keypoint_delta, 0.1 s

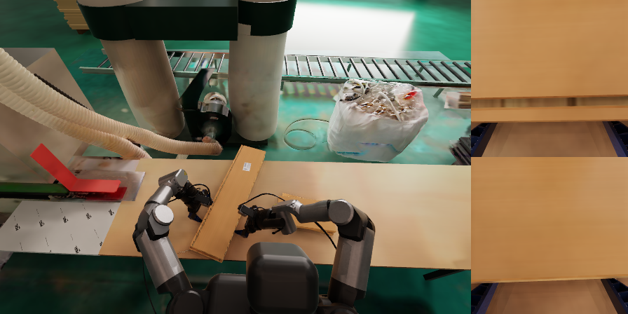R 14 1031 442, -64 73 26, 38 0 92, 102. L -166 1028 497, 45 88 -16, -36 1 -93, 102. Camera 1046, -1 76 65, 100 1 0

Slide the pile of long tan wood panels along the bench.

R491495494497498495499498504 L506500490500496490505500498
